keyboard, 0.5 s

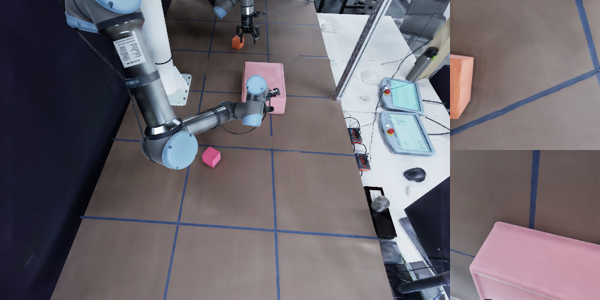R 203 876 942, 27 76 60, -95 31 4, 87. L 149 925 1490, 10 97 -22, 89 -18 -41, 88. Camera 1017, 0 82 58, 100 0 0

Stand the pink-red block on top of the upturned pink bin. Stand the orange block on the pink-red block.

L> a28 r6 w40 i5 e3 j3
